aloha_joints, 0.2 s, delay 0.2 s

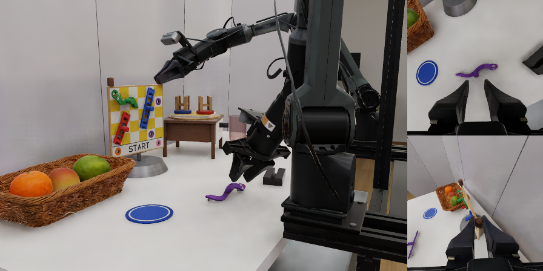R joints 18 122 -103 60 39 -77, 510 -2 252, 44 75 -49, 86 -50 0, 16. L joints -61 89 -10 -75 -26 48, 180 174 59, 55 -11 -83, -45 -87 -18, 32. Camera -123 877 282, 48 -86 -18, -87 -49 0
[-1.070, 1.553, -0.170, -1.316, -0.455, 0.831, 0.32, 0.322, 2.122, -1.794, 1.052, 0.676, -1.344, 0.16]

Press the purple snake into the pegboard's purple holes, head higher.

[-0.977, 1.772, -0.185, -0.853, -0.556, 0.415, 0.33, 0.322, 2.122, -1.794, 1.052, 0.676, -1.344, 0.00]
